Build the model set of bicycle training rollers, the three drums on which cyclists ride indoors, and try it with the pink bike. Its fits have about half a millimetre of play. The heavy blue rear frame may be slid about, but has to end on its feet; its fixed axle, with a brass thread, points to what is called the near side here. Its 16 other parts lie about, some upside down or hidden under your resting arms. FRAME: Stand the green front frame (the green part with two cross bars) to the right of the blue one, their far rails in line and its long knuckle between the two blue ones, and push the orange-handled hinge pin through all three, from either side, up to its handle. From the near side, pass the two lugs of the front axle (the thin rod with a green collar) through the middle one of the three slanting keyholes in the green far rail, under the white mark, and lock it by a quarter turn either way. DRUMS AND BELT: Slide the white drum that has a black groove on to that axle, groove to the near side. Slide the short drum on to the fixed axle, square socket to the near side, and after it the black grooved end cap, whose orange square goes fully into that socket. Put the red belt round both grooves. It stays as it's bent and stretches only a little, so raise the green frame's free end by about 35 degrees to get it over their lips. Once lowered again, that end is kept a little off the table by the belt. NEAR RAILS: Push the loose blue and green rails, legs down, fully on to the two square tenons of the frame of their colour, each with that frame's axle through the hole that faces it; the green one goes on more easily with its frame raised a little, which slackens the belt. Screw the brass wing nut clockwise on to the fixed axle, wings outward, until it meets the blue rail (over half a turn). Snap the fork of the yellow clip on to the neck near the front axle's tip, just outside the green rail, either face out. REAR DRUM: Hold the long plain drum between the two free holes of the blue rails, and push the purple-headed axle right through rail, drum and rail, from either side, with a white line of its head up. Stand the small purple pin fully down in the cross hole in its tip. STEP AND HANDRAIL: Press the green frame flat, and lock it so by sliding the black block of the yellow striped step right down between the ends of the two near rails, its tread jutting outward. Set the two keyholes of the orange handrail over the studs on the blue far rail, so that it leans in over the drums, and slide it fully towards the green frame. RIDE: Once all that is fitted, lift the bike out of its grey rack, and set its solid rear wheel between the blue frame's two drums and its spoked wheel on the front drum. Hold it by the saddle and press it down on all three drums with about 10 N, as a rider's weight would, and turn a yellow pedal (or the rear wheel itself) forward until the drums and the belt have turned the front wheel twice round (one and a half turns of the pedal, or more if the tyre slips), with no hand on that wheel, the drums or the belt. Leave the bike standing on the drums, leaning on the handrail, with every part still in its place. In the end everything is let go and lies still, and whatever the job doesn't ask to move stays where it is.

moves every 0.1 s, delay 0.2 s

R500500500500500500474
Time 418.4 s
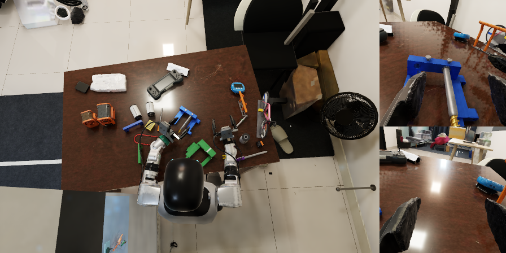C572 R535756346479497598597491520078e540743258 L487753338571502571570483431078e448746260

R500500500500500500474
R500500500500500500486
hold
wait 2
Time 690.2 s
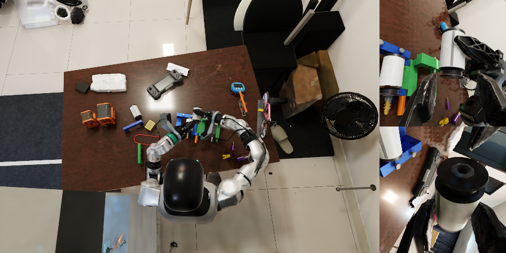C572 R501734344418535546457410494040e560704287 L497729330566527570556420478052e454745269

L499503500
L499503500
L499503500
L499503500
L499503500
L499503500
L499503500
L499502500
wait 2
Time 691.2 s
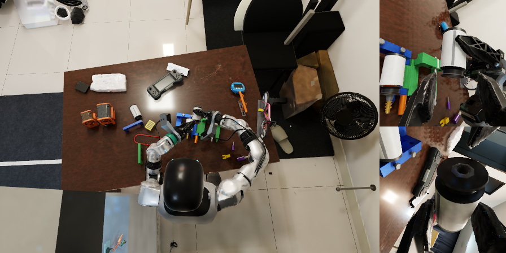C572 R501734344418535546457410494040e560704287 L496730330566528570556420479052e454745269

hold
R504507488497500495490
R508515475495500490490
R507517471494500490490
R506520468493499490490
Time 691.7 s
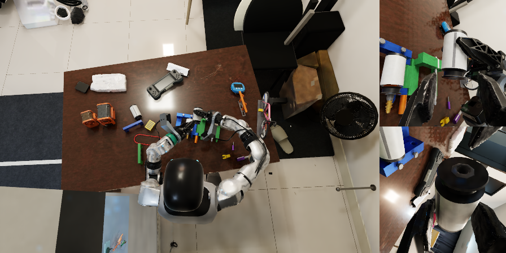C572 R503735341421541546452412496040e562703285 L496730330566528570557420479052e454745269

R507522466493500489490
R508521469493500489490
R507521468493500489490
R509523466493500488490
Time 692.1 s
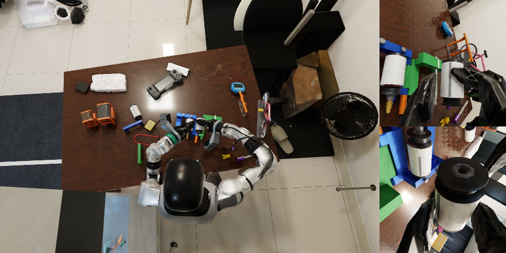C572 R505741331427554542441419502040e567702280 L496730330566528570557420479052e454745269

R509521470494500490490
R509523471494500489490 Le507500501
R512527470494500487490 Le507500501
R511522476495500489490
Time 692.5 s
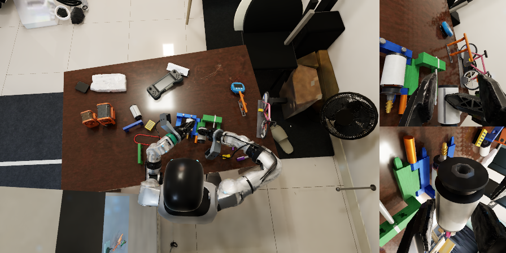C572 R507746322433564539433426507040e570700276 L496730330566528570557420479052e454745269

R512523478496500489490
R514526479497501488490
R513523482497501490490
R512521487499501491490
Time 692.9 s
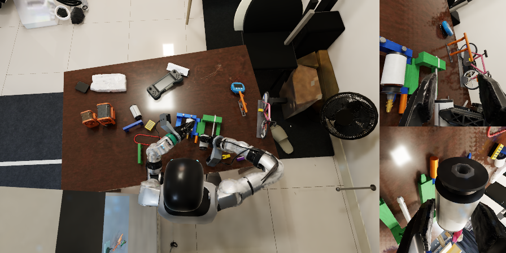C572 R511754314444575536423437511040e571700273 L496730330566528570556420479052e455745269

R513521490499501491490
R514522490499501490490
R510516492499500493490
R508515492499500495490
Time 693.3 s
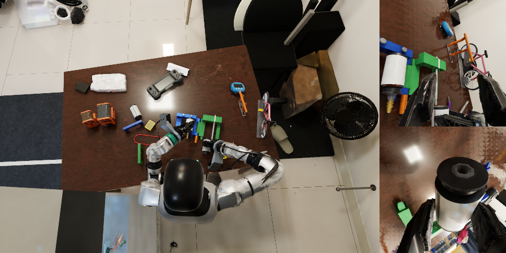C572 R515758311451579536419443513040e572701272 L496730330565528570557420479052e456745269

R507515492499500495490 Le507500501
R507515492499500495490 Le507500501
R506514493499500495490
R506513492499500496490 L498501500
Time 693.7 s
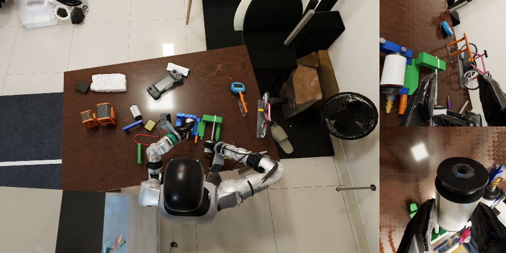C572 R518762311457582538415449514040e572702272 L497730330566528570556420479052e456745269

R506513492498500496490
R507513492498500496490
R505511493498499497490
R504509494
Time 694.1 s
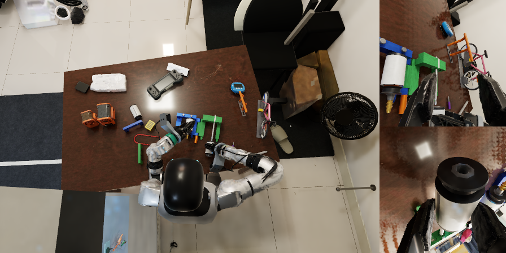C572 R519764310460583538414452514040e572703272 L496730330565528570557420479052e457745269

R503507494
R502507493
R502507493
R502506494
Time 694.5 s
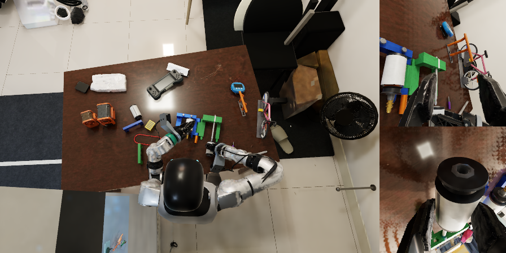C572 R520765310461584538413453514040e572703272 L496730330566528570557420479052e457745269

R501506493
R501506493
R501506493
R501506494
R501506493
R501505495
R502505495
R501504495
R501504496
R501504496
R501504496
R501504496
R501504496
R502503496
R501502497
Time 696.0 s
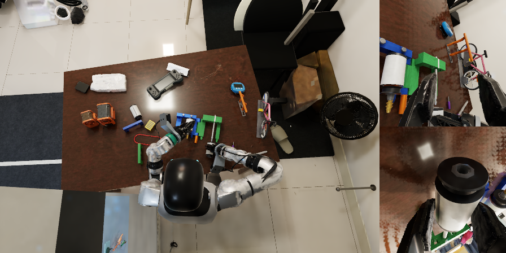C572 R520766309461584537413453514040e572703272 L496730330566528570557420479052e457745269

R501502498
R501502498
R501502498
R501502498
R501501498
R501501498
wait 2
R500501500500500499507
hold
R500500501
R500499502500501500500
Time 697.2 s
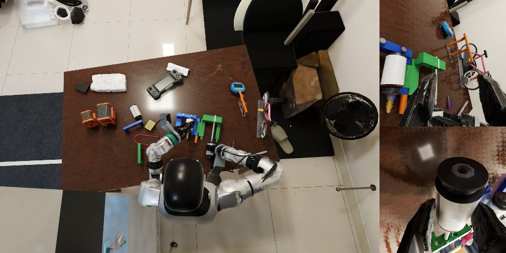C572 R520767308461585536412454514040e572704271 L496730330566528570557420479052e457745269

R500499504
R500499505
R500499507
R499498506
R499498506
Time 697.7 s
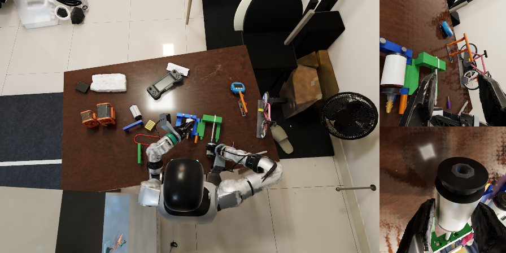C572 R521767309462585536412455515040e572704272 L496730330566528570557420479052e457745269

R499498507
R498497507
R498497507
R499497508
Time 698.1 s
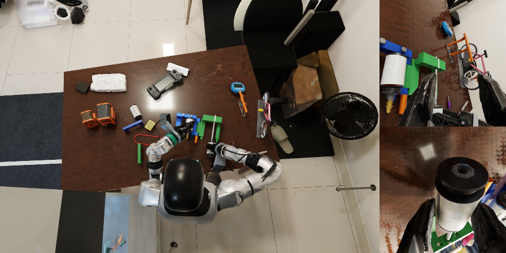C572 R521767310462585536412455515040e571704272 L496730330566528570557420479052e457745269

R499497510
R499496512
R500496514
R501495516
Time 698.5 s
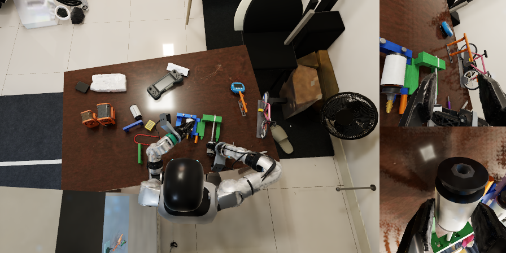C572 R521768311462586535412455514040e571704273 L496730330566528570557420479052e457745269

R501495517
R500495514502502501500
R500495511502502501500
R500494509502502501500
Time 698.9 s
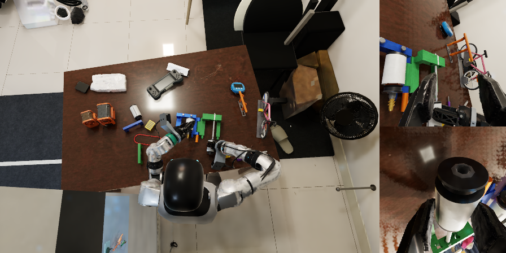C572 R521768313462586534412455514040e570704274 L496730330566528570557420479052e457745269

R500494509503502501500
R500494509503502501500
R500494509503502501500
R501495509503502500500
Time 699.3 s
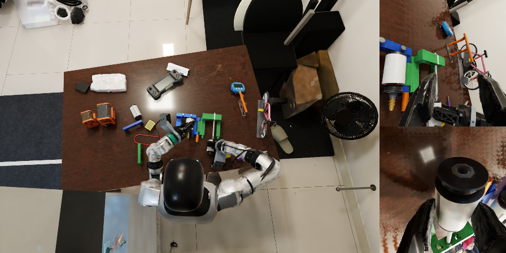C572 R521768313461586533412455515040e570704275 L496730330566528570557420479052e457745269

R501495509503502500500
R501495510503502500500
R501495510503502500500
R501495509503502500500
R500494509503502500500
R500494509503502500500
R501495506502502500490
R500496503
R500496501501501501490
R500497498
R501498496500499500490
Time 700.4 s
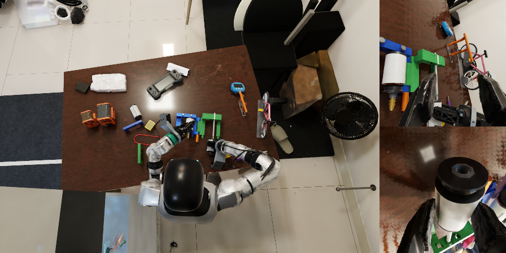C572 R521768313462586534412455515040e570704274 L496730330566528570557420479052e457745269

R500498495500498500490
R502497497501496501490
R503496497502495501490
R503497499501496501490
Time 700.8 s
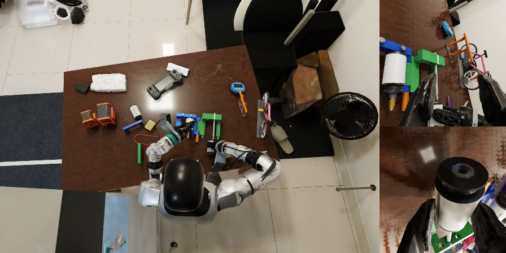C572 R521767312461586534412455514040e571703274 L496730330566528570557420479052e457745269

R502499501
R500499503
R501499505
R500498504
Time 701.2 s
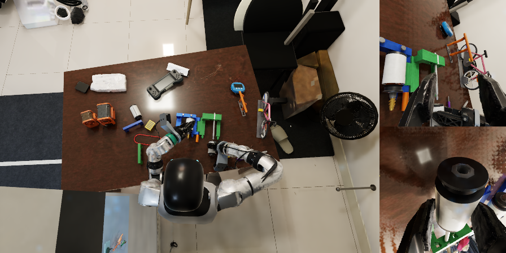C572 R522767311459585532412454510040e571702273 L496730330566528570557420479052e457745269

R499498503
R499498503
R499498503
R499498504
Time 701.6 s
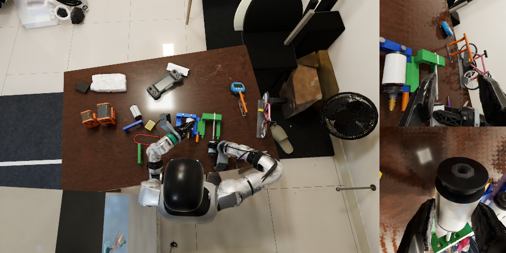C572 R522767311459585532412454510040e571702273 L496730330566528570557420479052e457745269

R499498503
R499498503
R499498503
R499498503
R499498503
R499498503
R499498503
R499498502
R499499501
hold
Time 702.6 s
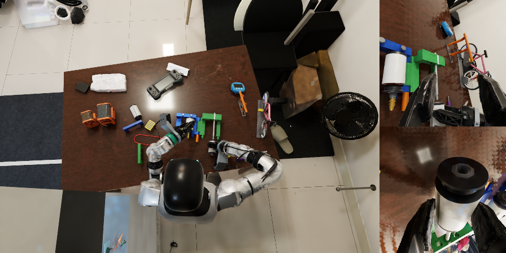C572 R522767312459585533412454510040e571702273 L496730330566528570557420479052e457745269

hold
R499499502
R499498502
R499498502501499500490
R500499502
R500499503
R500499504
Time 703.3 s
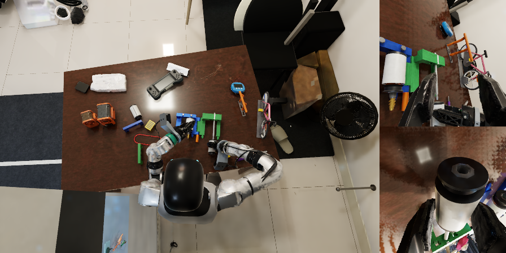C572 R522766312459585533412454509040e571702273 L496730330566528570557420479052e457745269

R500499504
R500499504
R500499505
R500499505
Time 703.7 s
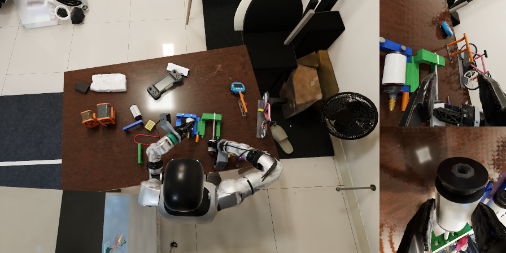C572 R522766313459585533412454509040e571702274 L496730330566528570557420479052e457745269

R500499505
R500498505
R499498504
R499499503
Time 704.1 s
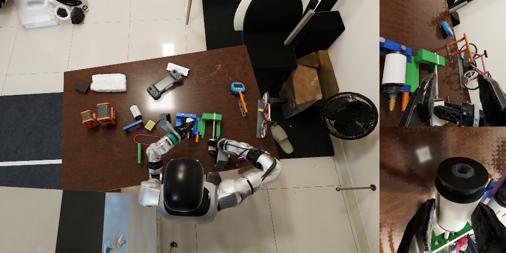C572 R522766314459585533411454508040e571702274 L496730330566528570557420479052e457745269

R499499502
R499498502
R500498502
R500498502
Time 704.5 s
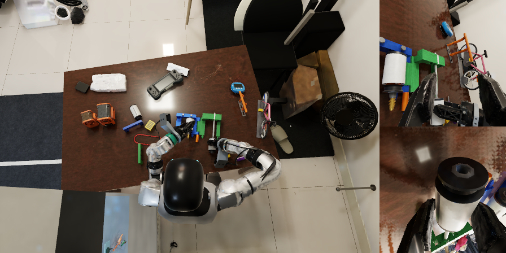C572 R522766315459585533412454508040e570703275 L496730330566528570557420479052e457745269

R500498501
R500498501
R500498501
R500498501
R500498502
R500499502
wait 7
R499499502500500501507
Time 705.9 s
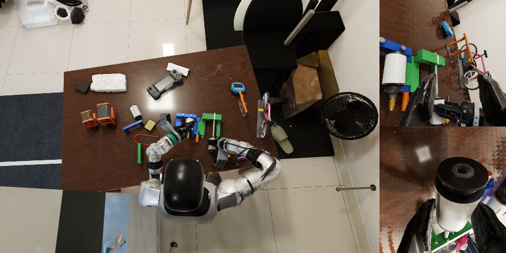C572 R522766315459585533412454509040e570702275 L496730330566528570557420479052e457745269

R500500503
R500500505
R500500505
R500500506
R501500506
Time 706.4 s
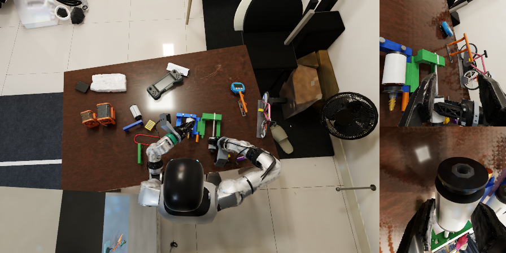C572 R522766316458585533412453509040e570703275 L496730330566528570557420479052e457745269

R501500509
R501500510
R501500510
R502500506
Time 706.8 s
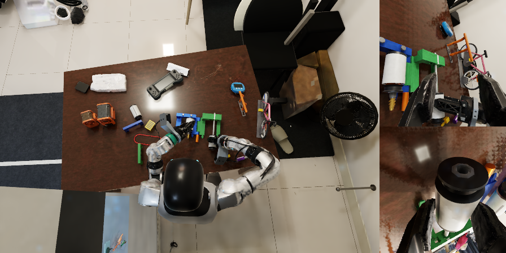C572 R523766319458585533412453509040e569703277 L496730330566528570557420479052e457745269

R501500506
R501500507
R501500509
R501500508
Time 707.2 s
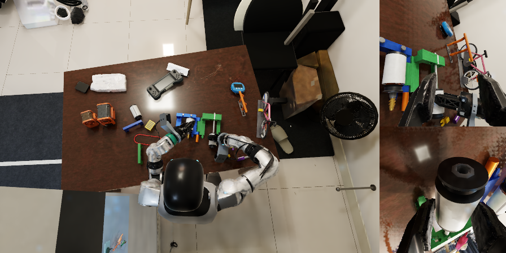C572 R523766322458585533412453509040e568703278 L496730330566528570557420479052e457745269

R501500505
R501500502
hold
hold
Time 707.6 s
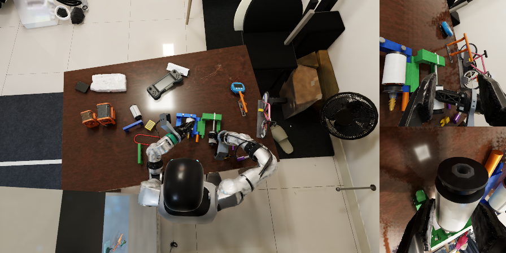C572 R523766324458585533412453509040e567704279 L496730330566528570557420479052e457745269

hold
R501500510
R502499520499501500500
R503499526
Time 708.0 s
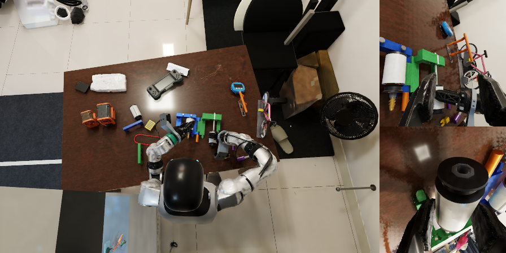C572 R523766324458585533412453509040e567704280 L496730330566528570557420479052e457745269

R504500524498501500500
R504500518
R504500515
R503500512
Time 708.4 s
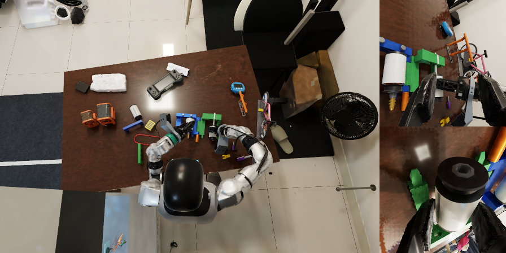C572 R523766332458585532412453510040e563704285 L496730330566528570557420479052e457745269

R502500512
R502500508
R502500507
R502500508
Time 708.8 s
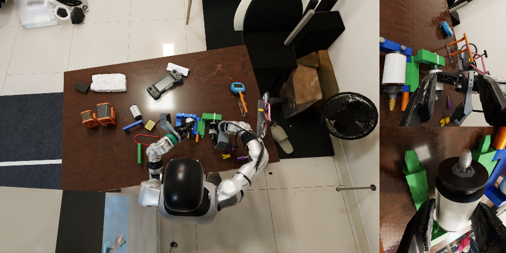C572 R524766336458585531413453510040e559705288 L496730330566528570557420479052e457745269

R502500509
R502500509
R501500506
R501500503
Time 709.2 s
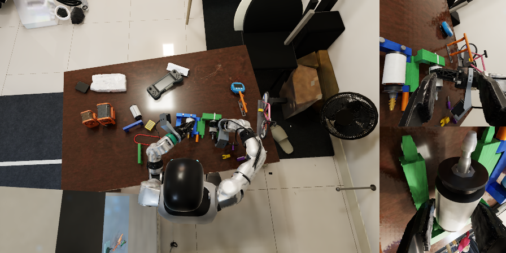C572 R524766338458585531413453510040e557705289 L496730330566528570557420479052e457745269

R501500502
R501500502
R501500503
R501500503
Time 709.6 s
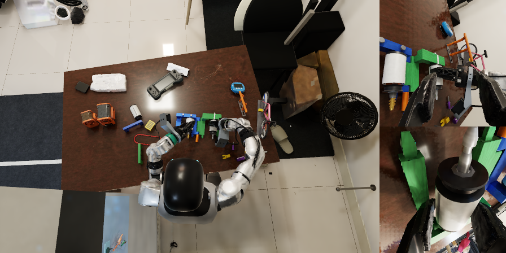C572 R524766339457585530413452510040e556705290 L496730330566528570557420479052e457745269

R501500502
R501500502
R501500502
R502500503
R502500503
R502500503
R501500503
R501500503 L497499497499500500464
R501500503 L495498494499500500464
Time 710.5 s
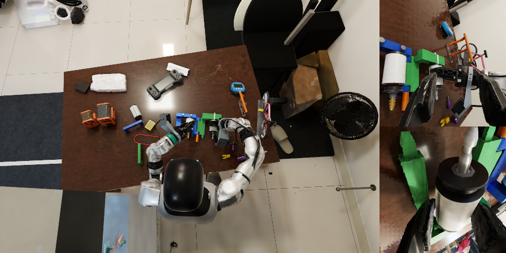C572 R524766339457585530413452510040e556705290 L496730330566528570557420479052e457745269

R501500502 L494496492500501499477
R501500502 L494495493500501499495
R500500502 L494496494
R501500503 L494496494
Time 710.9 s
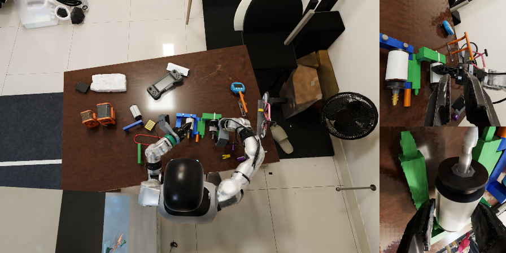C572 R524766339457585530413453510040e556705290 L494730328566529570557420479017e455745268

R501500503 L494496494
R501500502 L495497495
R501500502 L499497497
R501500502 L502497498
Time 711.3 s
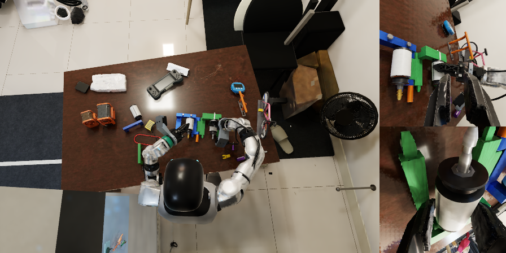C572 R524766339457585530413453510040e556705290 L492729327565529570557421480017e453745267

R502500503 L501497499e506501500
R501500503 Le509502500
R501500502 Le511502500
R501500502 Le511502500
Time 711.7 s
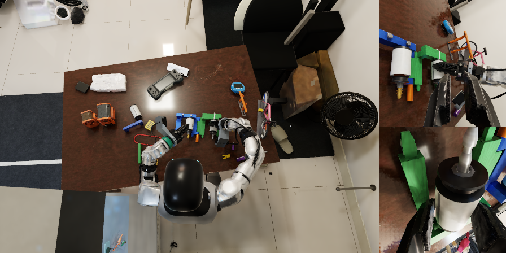C572 R524766339457585530413453510040e556705290 L492729326566529570557420479017e448745266

R501500502 Le511502500
R502500503 Le511502500
R501500503 Le511502500
R501500502 Le511502501
R501500502 Le511502500
R501500502 Le511502501
R502500503 Le511502501
R501500503 Le511502501
R501500502 L501499500e499500500
R501500502 L504498501501501500500e499499502
R501500502 L509497503502503499500e498498505
R502500503 L515497505503505499500e497496509
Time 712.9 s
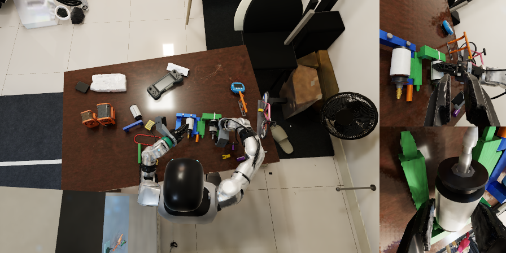C572 R524766339457585530413453510040e556705290 L492728326566528570556420479017e448744267

R501500502 L518498508504506501500e495494512
R501500502 L522498509505507501500e495492514
R501500502 L524499510506507502500e494491516
R502500503 L525502511507507503500e493489517
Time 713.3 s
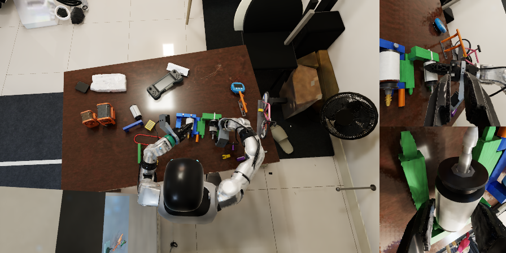C572 R524766339457585530413453510040e556705290 L497727327571524566553420472017e446743269

R502500503 L525503511509508504500e493487518
R501500502 L525506512511508505500e492485519
R501500502 L523508513513509507500e492483519
R501500502 L519511513515509509500e492481519
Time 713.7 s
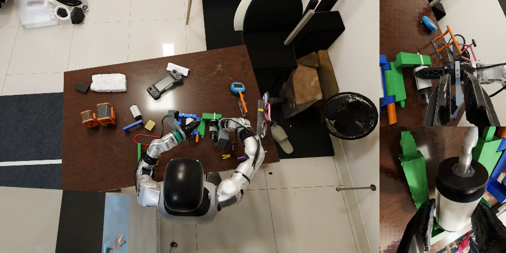C572 R524766339457585530413453510040e556705290 L506727330577520560552425459017e444739276

R502500503 L514514513517509511500e491480518
R501500502 L509516513520510513500e491478517
R501500502 L503518513522511515500e491476516
R501500502 L496520512523513517500e491475515
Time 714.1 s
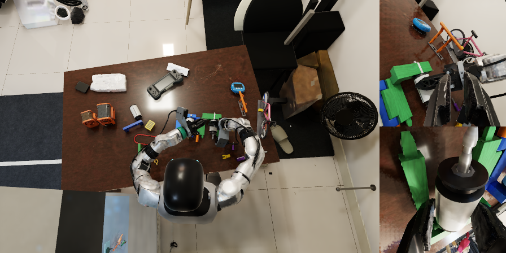C572 R524766339457585530413453510040e556705290 L513731334583519553553440439017e440732282

R502500503 L488522511523515520500e490474513
R502500503 L481524509523517522500e491473511
R501500502 L472526508522518524500e490473509
R501500502 L464527506520519526500e490473507
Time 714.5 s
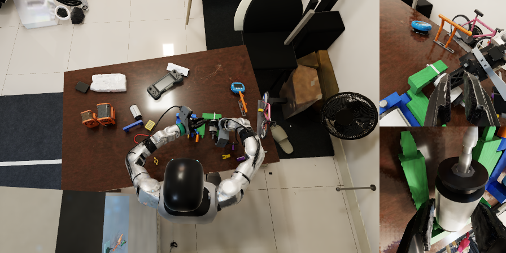C572 R524766339457585530413453510040e556705290 L510740337588525541547474416017e436722288

R501500502 L455528504517520528500e491474504
R501500502 L447527501514520529500e491474502
R501500502 L438526499511519530500e491475500
R501500503 L432522497507518531500e491476499
